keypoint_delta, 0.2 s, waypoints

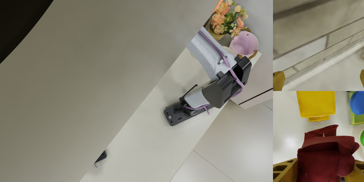R 35 782 373, -10 98 15, 83 0 56, 52. L -269 710 251, -33 56 76, 92 -1 40, 94. Camera 1027, 0 97 23, 100 0 0

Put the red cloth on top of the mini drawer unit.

R483529514513504490506503485 L500500500
